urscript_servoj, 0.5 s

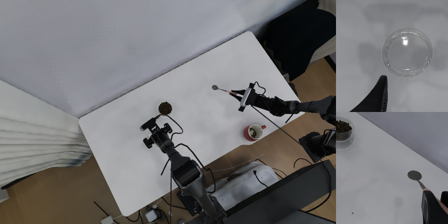R joints 27 115 -44 0 -37 -16, 413 -82 218, 76 43 -49, 58 -78 23, 11. L joints 7 127 -75 0 30 -3, 429 348 110, 18 1 -98, 13 -99 2, 99. Camera 273 373 1335, 19 -11 -98, -49 -87 0
servoj([0.4731, 2.0138, -0.7744, 0.0047, -0.6515, -0.2867]) # right
rq_move(228) # right
servoj([0.1159, 2.2180, -1.3079, 0.0067, 0.5188, -0.0462]) # left
rq_move(1) # left

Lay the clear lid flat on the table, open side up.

servoj([0.4693, 2.0085, -0.7695, 0.0047, -0.6515, -0.2867]) # right
rq_move(255) # right
servoj([0.1243, 2.2272, -1.2988, 0.0171, 0.5009, -0.0406]) # left
rq_move(0) # left
